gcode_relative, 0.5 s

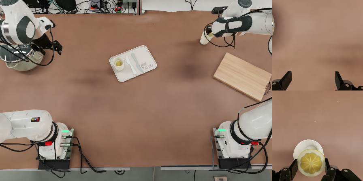R 676 -496 119, 30 1 -95, 5 -100 1, 58. L 429 525 241, 0 0 -100, 0 -100 0, 89. Camera -120 34 1040, 37 1 -93, 0 -100 -1

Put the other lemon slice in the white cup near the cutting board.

T1 G91 G1 X0.1 Y-0.3 Z0.2 A0.0 B0.0 C0.0 S17.7
T2 G91 G1 X0.0 Y0.0 Z0.0 A0.0 B0.0 C0.0 S89.4
